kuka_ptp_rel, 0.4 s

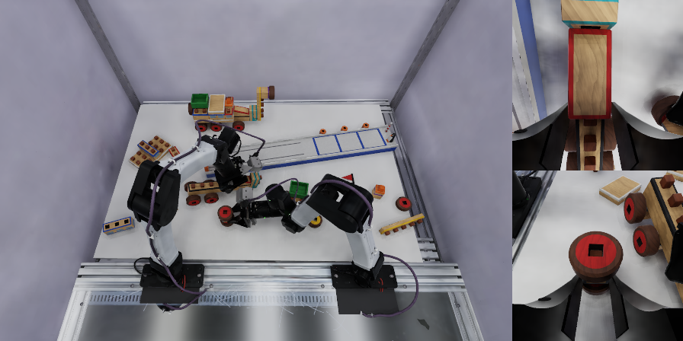R joints 54 118 41 62 -36 -10, 188 123 50, -2 98 -18, 100 2 3, 31. L joints -26 107 75 -49 12 47, 311 139 47, 5 -26 -96, -96 -28 2, 49. Camera -173 15 960, 51 2 -86, 1 -100 -2

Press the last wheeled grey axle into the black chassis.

R: GRIP(0.0)
L: PTP_REL {A1 0.05, A2 0.70, A3 -1.41, A4 2.09, A5 0.00, A6 0.04}
L: GRIP(49.5)
